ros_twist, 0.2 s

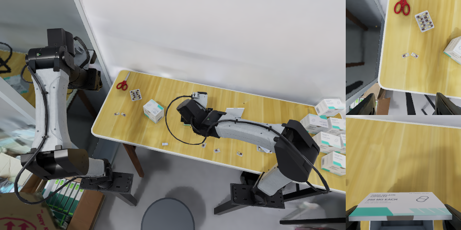R 307 -34 126, 75 4 -66, 4 -100 -2, 79. L 272 355 301, 44 -1 -90, 0 -100 2, 56. Camera -156 41 862, 51 2 -86, 9 -100 2

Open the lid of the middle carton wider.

right_twist: {linear: {x: 0.021, y: 0.000, z: 0.011}, angular: {x: 0.00, y: 0.49, z: 0.02}}
right_gripper: {position: 0.073}
left_twist: {linear: {x: 0.000, y: 0.000, z: 0.000}, angular: {x: 0.00, y: 0.00, z: 0.00}}
left_gripper: {position: 0.056}
